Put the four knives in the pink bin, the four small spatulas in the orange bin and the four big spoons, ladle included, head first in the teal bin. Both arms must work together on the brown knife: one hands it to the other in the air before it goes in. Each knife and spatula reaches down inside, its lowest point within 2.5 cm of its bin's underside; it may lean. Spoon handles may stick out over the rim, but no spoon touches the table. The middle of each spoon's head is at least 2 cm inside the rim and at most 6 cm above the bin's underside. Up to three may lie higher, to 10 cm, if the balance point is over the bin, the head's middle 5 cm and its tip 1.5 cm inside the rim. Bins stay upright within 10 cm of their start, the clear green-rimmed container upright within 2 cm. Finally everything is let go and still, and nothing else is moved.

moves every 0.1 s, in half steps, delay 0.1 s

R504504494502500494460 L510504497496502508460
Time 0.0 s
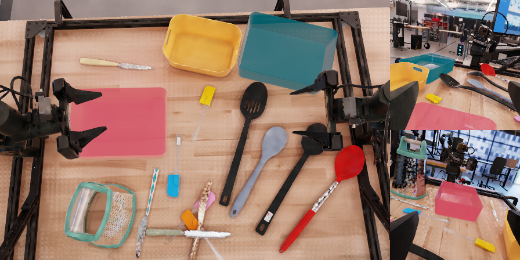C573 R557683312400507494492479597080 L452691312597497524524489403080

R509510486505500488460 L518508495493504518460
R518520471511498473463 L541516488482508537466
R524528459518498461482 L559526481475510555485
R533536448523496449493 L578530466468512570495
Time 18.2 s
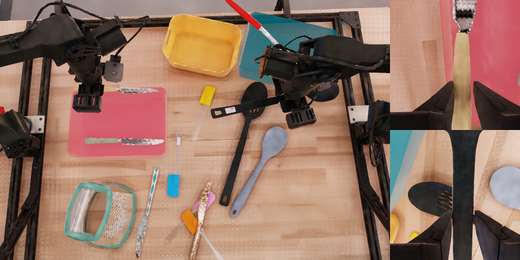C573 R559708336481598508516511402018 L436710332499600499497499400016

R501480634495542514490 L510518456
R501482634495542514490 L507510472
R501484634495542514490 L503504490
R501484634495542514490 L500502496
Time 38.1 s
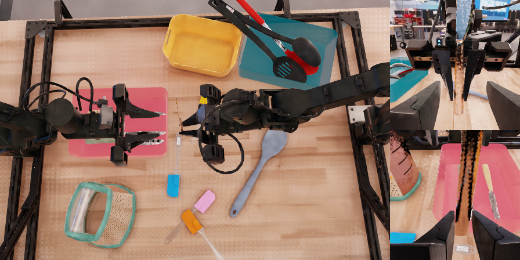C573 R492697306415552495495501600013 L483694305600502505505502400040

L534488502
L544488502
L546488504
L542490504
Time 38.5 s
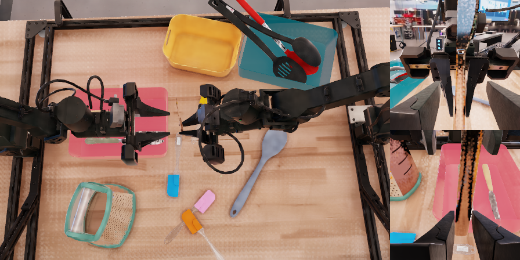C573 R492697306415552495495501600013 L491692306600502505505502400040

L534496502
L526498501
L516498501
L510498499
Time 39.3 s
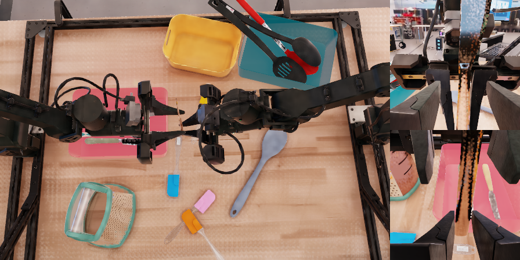C573 R492697306415552495495501600013 L497691306600502505505502400040

L500498500500500500460
L500500500500498500460
L500498500500500500473
L500500502500500500490
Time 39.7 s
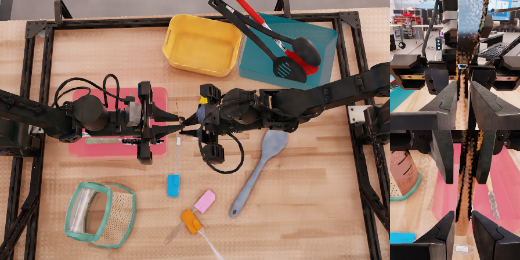C573 R492697307415552495495501600013 L497691306600502505505502400011

L500500502500500500490
L500500500500500500490
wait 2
R500500500500500498524
R500500500500498500524
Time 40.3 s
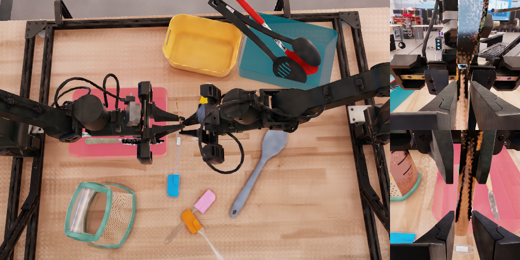C573 R492697307415552496496501600016 L497691306600502504504502400011

R500498500500500500519
hold
R508496500 L488500499
R518490503 L478500499
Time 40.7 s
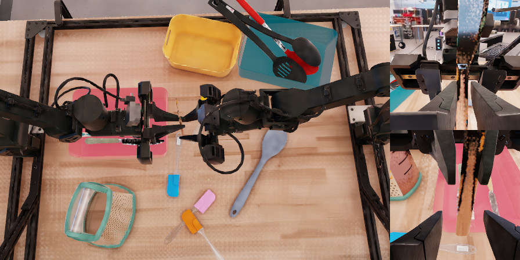C573 R493697306415552495495501600035 L496691306600502504504502400011

R530492508506494492500 L454510500499500510490
R539496512515490485500 L436514503499500518490
R537508522528478471500 L425532512500500540490
R529520528538470460500 L421544518501500558490
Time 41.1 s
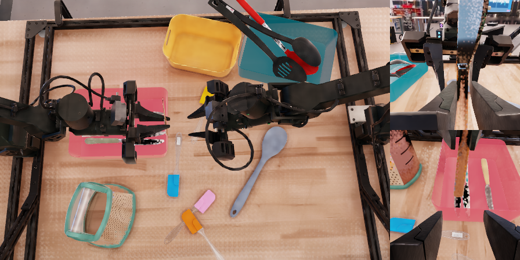C573 R499696308421561495488493599035 L484693307599514505505502400011

R520532535543458452500 L423556522502502578490
R516540537541452448500 L425560526501502588490
R514540539537446448500 L426558528501502590490
R514540539533442448500 L424562528499504590490
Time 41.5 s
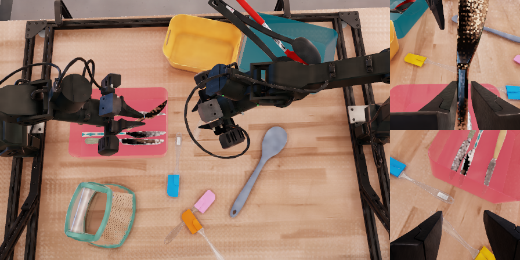C573 R502704314449586494451478584035 L465703312574567504502504400011

R512540539527438449500 L425560526499504590490
R512540539523434451500 L424558528497504590490
R512536535514440455500 L433552525498504582490
R512532531508446460500 L439546523498504572490
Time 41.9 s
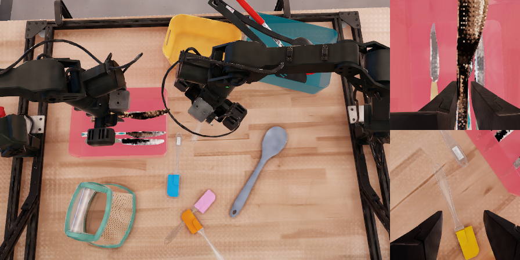C573 R506714321485599492414491551035 L448710317522598500496501400011

R507522520503464472500 L459532516499504550490
R505514512501476482500 L473518511498502530490
R504506506500490492500 L490506505499500512490
hold
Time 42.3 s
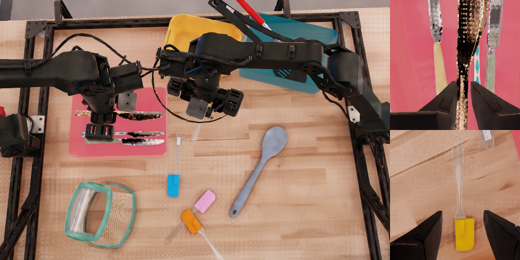C573 R508717323501600491406504534035 L442713320497600500494499400011

hold
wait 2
R500510500500500500493 L502510500
R498520496500500500493 L502520500
R496544494500500500495 L500544502
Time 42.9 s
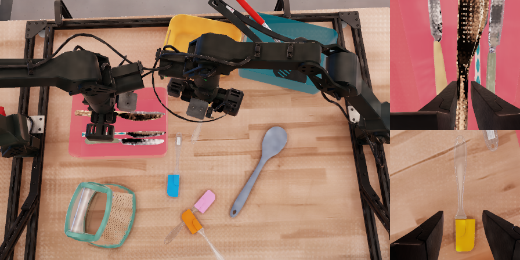C573 R508719323501600491406503534029 L442715320497600500494499400011

R494560492 L498560500
R496566492 L498564500
R496564494500498498500 L500562502
R496546494 L500548502
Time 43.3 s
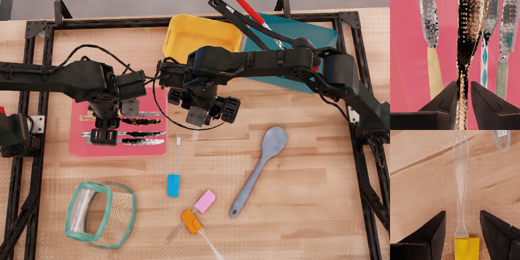C573 R507731321501600491406504534028 L442727320497600500494499400011

R498532496 L500532500
R498518498 L500518500
R500512498 L500512500
R500506498 L500506500
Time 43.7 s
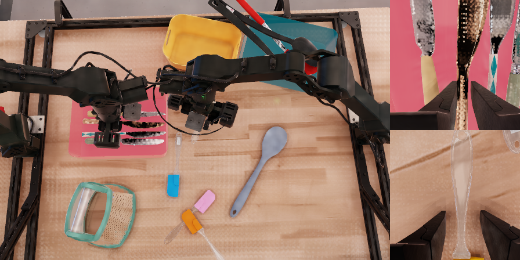C573 R507735321501600491406504533028 L442731320497600500494499400011

R502504500
hold
hold
hold
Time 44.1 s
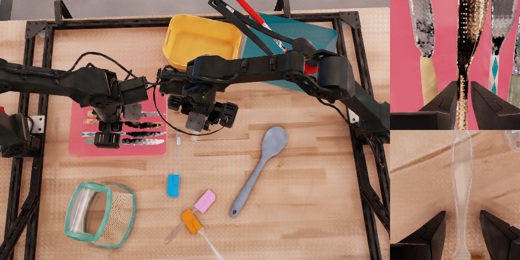C573 R507735321501600492406504533028 L442731320497600500494499400011

hold
R500502500500500500472 L498500500500500500514
R500500500500500500472 L498500500500500500514
R500502500500500500484 L500500500500500500513
R500502500500500500491
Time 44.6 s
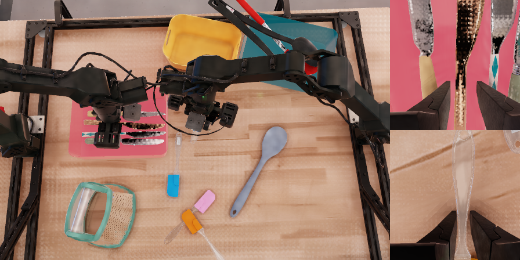C573 R507735321501600492406503533010 L442732320497600500494499400024

R500500500500500500491
R500500500500500500491
hold
R500490500 L500488500
R500480500 L500476500
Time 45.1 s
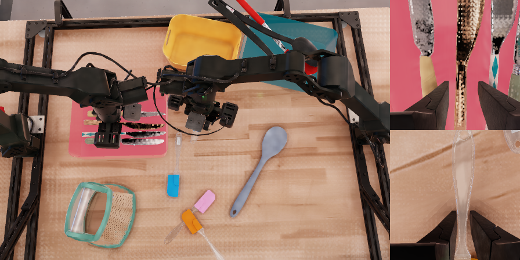C573 R507735321501600492406503533010 L442731320497600500494500400025

R496454500500500504491 L510454493500490500500
R498434500500500506491 L517438483500482498500
R498416500502500508491 L540434460500460494500
R498408500502500508491 L557438443500440492500
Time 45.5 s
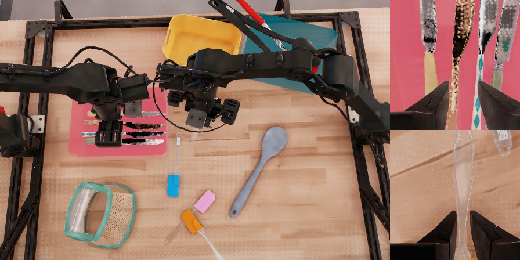C573 R507725321499600492406502533010 L446720316498600500506500400025

R498402500500500508491 L576450422499420490500
R500402500500500506491 L587462410497410490500
R501418514502510506491 L593474403495408488500
R499432526502518506491 L593480403493408488500
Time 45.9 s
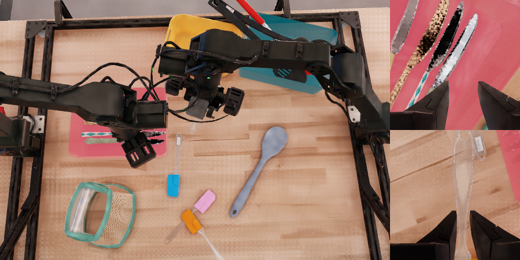C573 R507706321495600492406498534010 L465713295504600501562498422025

R497462558502536506491 L593488401489410487500
R496484580500550506491 L595492399487412487500
R497508600500564506491 L588498394483412489500
R494514608500568508491 L586502390479412489500
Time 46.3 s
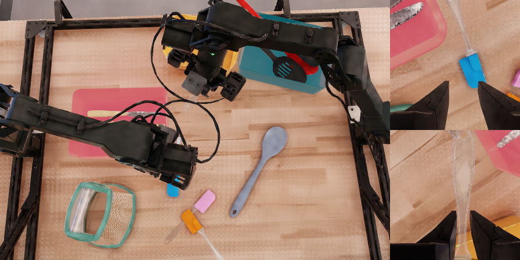C573 R505703337489599496422494563010 L487711273512599501595488472025

R496520610498570508491 L576504384472410495500
R496518610495570510491 L570506380466410496500
R495516600495562510491 L556508389466422500500
R495512588495554510491 L547508400468430502500
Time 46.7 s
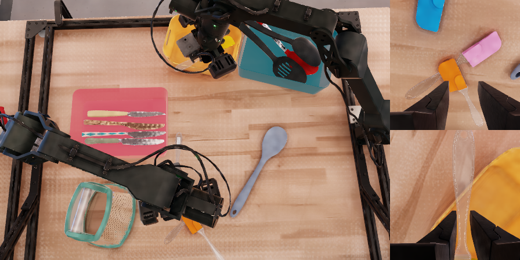C573 R504707360483599501461493592010 L505712251518598492593486535025

R497506560496536508491 L534504432476452503500
R498502538498522506491 L520504457486470503500
R495498516500510504491 L511502483494488502500
R498496506 L504502494
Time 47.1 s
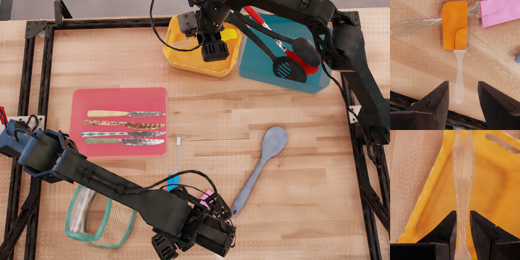C573 R503709370480598503479493597010 L511713242519597486581492558025

R498496502
hold
R498496500
R498496500
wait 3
R500510500498500498491 L502510498
R498522498498500496491 L504520496
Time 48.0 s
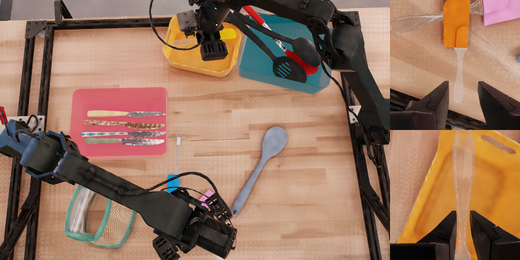C573 R503709370480598503479493598010 L512713243519597486581492558025

R496550500496498492491 L508542492
R496574500493498486491 L512558493
R496582502493498486491 L514564493
R496580502493498486491 L514560493
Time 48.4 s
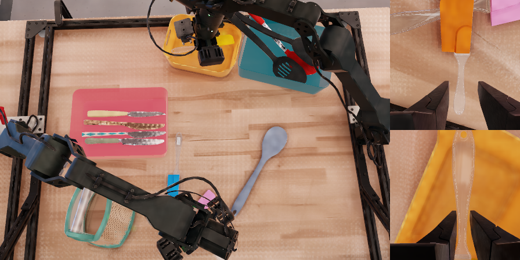C573 R502721370488599499478499598010 L513723241519597486581492558025

R496562500495498490491 L510544493
R498544500496498494491 L506532496
R498524500 L504518498
R498514500 L502512498
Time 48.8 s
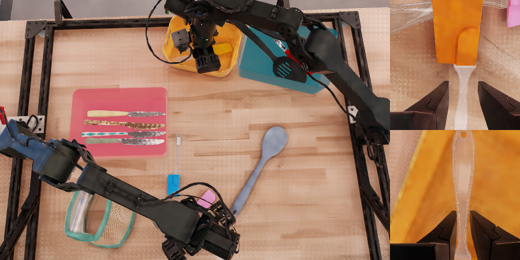C573 R502731370493600496477502597010 L515730240519597486581492558025

R500508500 L502504500
hold
hold
hold
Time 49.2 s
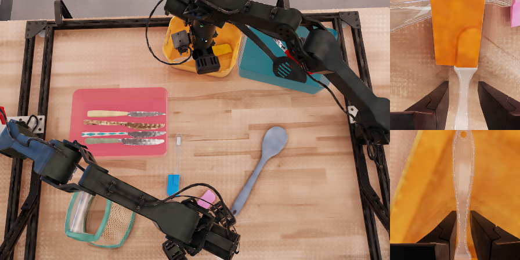C573 R502732370493600496477502597010 L515731240519597486581492558025

R502500500500500498515 L500500502500500500476
R502500500500502498515 L500502502500500500476
R500500500500500500513 L500500500500500500487
L500500500500500500492
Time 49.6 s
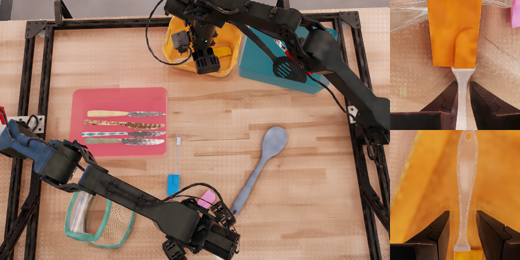C573 R502732370493600496477502597023 L515731240519597486581492558009

L500500500500500500492
L500500500500500500492
hold
R500488500502500502506 L500488500
R500478500502500504506 L500478500
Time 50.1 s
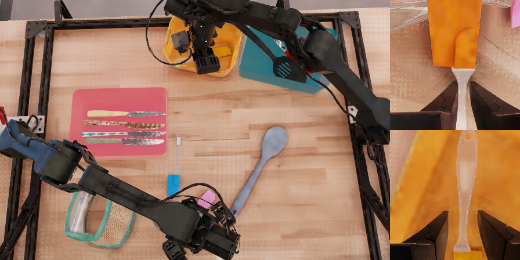C573 R502732370493600496477502597026 L515731240519597486581492558009

R512454497504500506500 L499456516500496500492
R522436491506496508500 L498440532500492500492
R547428476508490508500 L498438568500484500492
R566428465508486508500 L497448596502478500492
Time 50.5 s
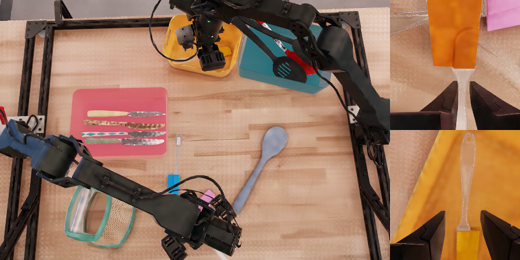C573 R506720367488599499474497596029 L515720246519597487578493562009

R587436452508482506500 L498460622502472500492
R595440445508478504500 L495466634502468500492
R592460429508472500500 L497472642500466500492
R582476416508470496500 L497474642500466498492
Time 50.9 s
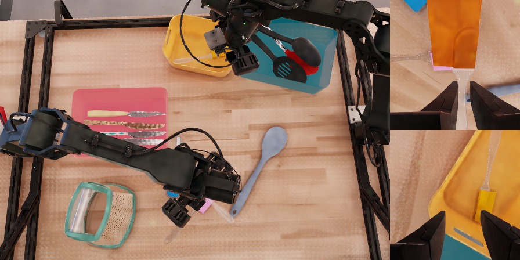C573 R524707356484599502460492591029 L515713274521597492563492577009

R571498400510466495500 L497478640500468498492
R564510389510464495500 L495480640500468498492
R558518383508462492500 L497484642500466496492
R556518383508462492500 L497486642500466496492
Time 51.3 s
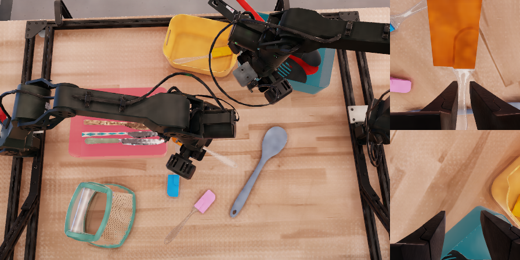C573 R538707334487599505438488578029 L515710303524597498543492590009

R548520380506464492500 L496490644500466496492
R542522378507466490500 L496486644500468494492
R522524377503472486500 L497490642500468494492
R506526376499478484500 L497492642500468494492
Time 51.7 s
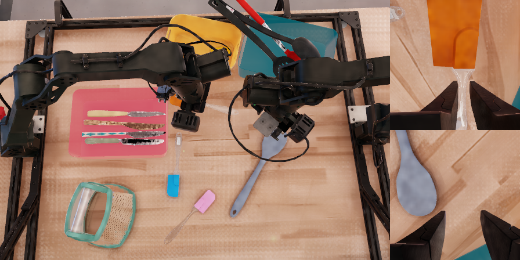C573 R547712308492599507420490560029 L514707333527596504521490597009

R492524387495484482500 L497494642498466494492
R487522399495486484500 L496494644498466494492
R488516431497492488500 L499494630498470494492
R492510456496496492500 L498496614498474494492
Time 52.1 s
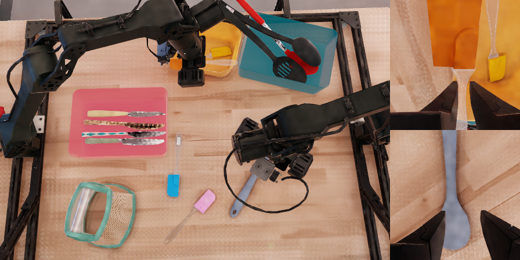C573 R545716288503600503414500552029 L513707363529595510498490600009

R497504482 L498498576498482494492
R500502494 L499498548500490496492
L501498520
L502496506
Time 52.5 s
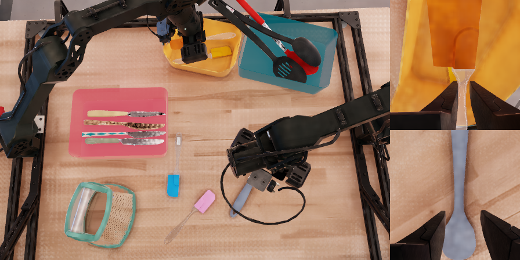C573 R545717286504600502414503552029 L513707375530595512489491599009

hold
hold
hold
R498510498500500500505 L502508498
R498520500500500500505 L502518498
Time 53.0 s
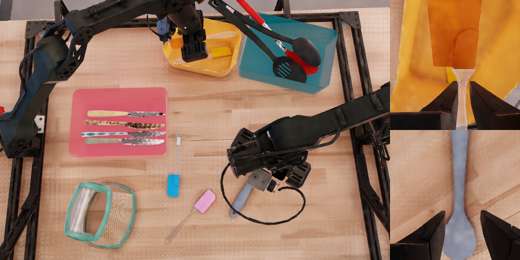C573 R545717286504600502414503552031 L513707375530595512489491599009

R500544500 L502542496498502502492
R500560500500502500500 L502556496
R500566500 L502562496498502504492
R500562500 L502560496
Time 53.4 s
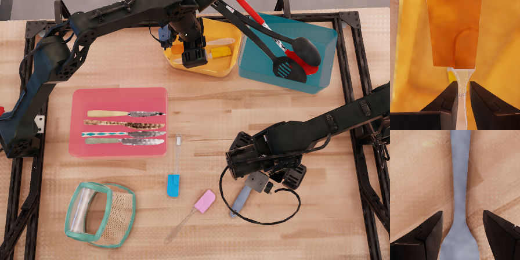C573 R545728286504600502415503552034 L513717374529595511490492599009

R500546500 L504544500
R500532500 L502530500
R500518500 L500518500
R500512500 L500510500
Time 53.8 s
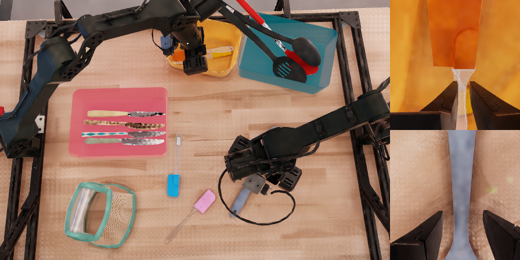C573 R545735286504600502415502553034 L513724373528595510490492599009

R500506500 L500504500
hold
hold
hold
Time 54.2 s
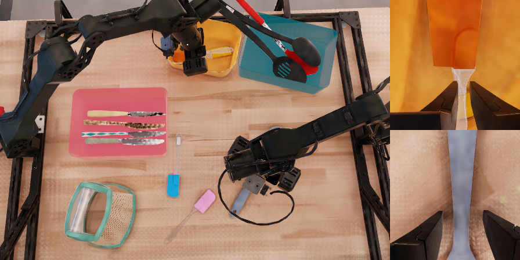C573 R544735286504600502415502553034 L513725373528595510490492599009

hold
R500500500500500500466 L500500500500500500516
R502500500502500500466 L500500500500500500516
R500500500500500500478 L500500500500500500514
R500500500500500500487
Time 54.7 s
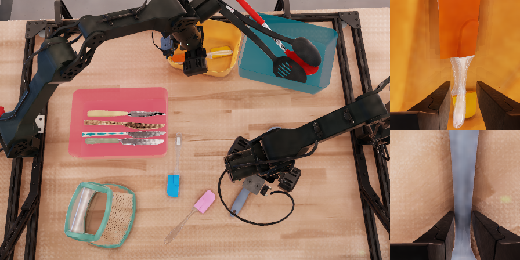C573 R545736286504600503415502552014 L513725373528595510490492599024

R500500500500500500487
R500500498500500500487
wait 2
R500492500 L498490500500500500505
R500482500 L496476500500500500505
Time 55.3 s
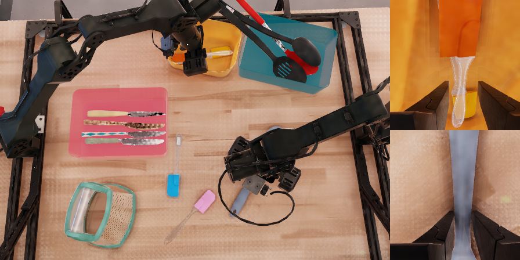C573 R545735286504600503415502553014 L513724373528595510490492599026

R500462506500502500490 L492446496500502500500
R502446508500504502490 L487424487502504502500
R506442530502518502490 L484416461508518502500
R511444549504526502490 L481422437512530505500
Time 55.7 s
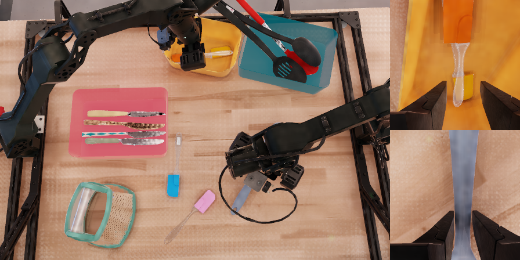C573 R545726288504600502417502556014 L511711370528595510495491599029

R514452571504540506490 L483444401520550509500
R518460585504546508490 L482460377525564511500
R521466593502552508490 L485474361529574514500
R521466595502552508490 L485474359529576514500
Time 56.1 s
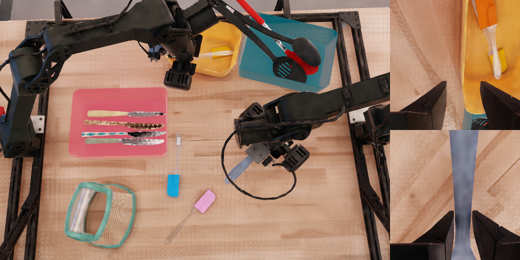C573 R547718306500600504438497579014 L508702344527595513537477590029

R521470597502552508490 L483484359529574514500
R521476597501552510490 L483494357529574514500
R521480597499554510490 L485506357531576516500
R521482599499554510490 L486512355531576518500
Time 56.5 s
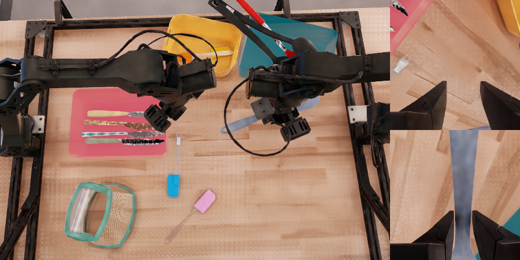C573 R551712326496600506471493596014 L504701312526595518579469553029

R519482599499554512490 L486518355529576518500
R519484599497554514490 L485518357527576517500
R519486599497554514490 L485526359527574519500
R519488599497552514490 L487530359529574520500
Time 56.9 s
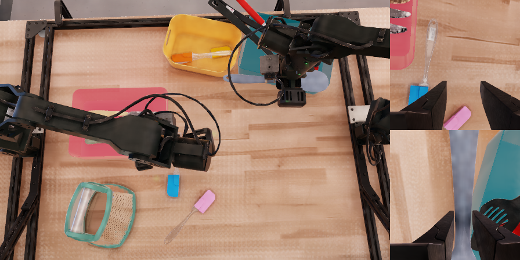C573 R555709348491599508510493599014 L498706282525594522597475499029

R519490599497552514490 L485534359529574520500
R519492601495554514490 L485536357527574519500
R517492589495548514490 L487534373525566519500
R516492581495542514490 L490530387521558517500
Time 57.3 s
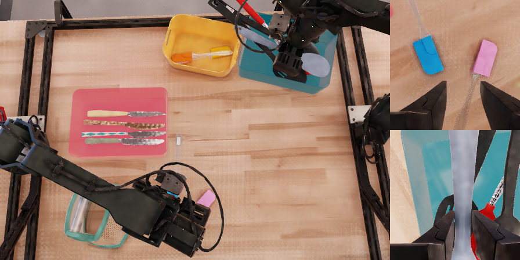C573 R559707369485598510546498589014 L491715254524593527585493448029

R509496555497528510490 L494520424515540511500
R506496534498518506490 L496512454510524507500
R501498512498508502490 L499504482504510502500
R500498504 L500502494
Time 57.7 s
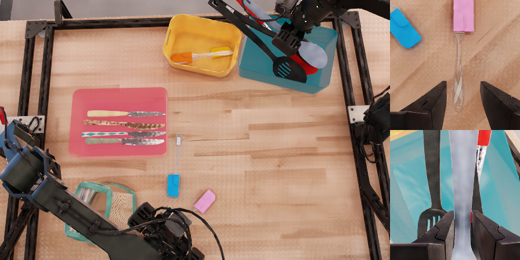C573 R561707377482598511558502582014 L489718244524593529573502432029

hold
hold
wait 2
R498506502 L504510504
R498512504 L506518508
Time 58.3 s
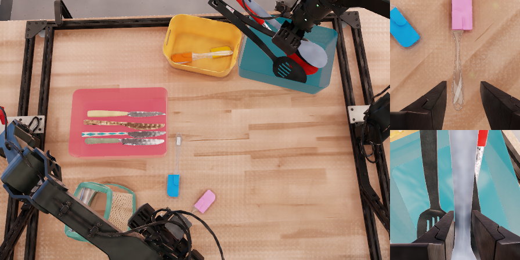C573 R561707377482598511558502581014 L489718244524593529573502432029

R500526506500498500490 L509540515
R500536508 L515556519
R498538506 L517562521
R498534502 L515558519500498502500
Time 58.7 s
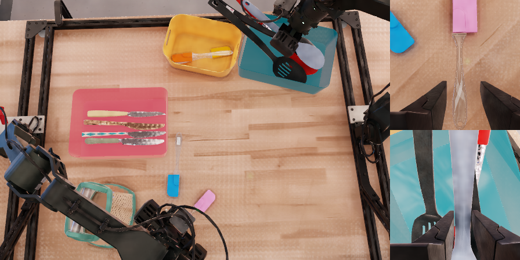C573 R560713379482598511557502582014 L492728248524593529573502432029

R500526502 L511542513
R500522500 L508532508
R500516500 L504518504
R500510500 L502512502
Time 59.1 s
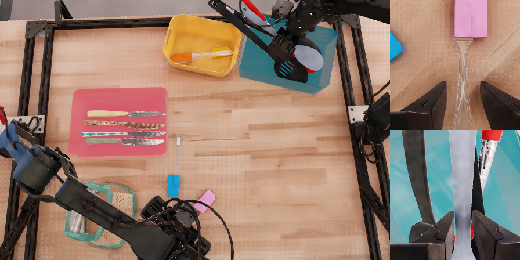C573 R560717379482598511557502582014 L493735250523593529574502433029

R500504500 L500504500
R500504498
R502502498
hold
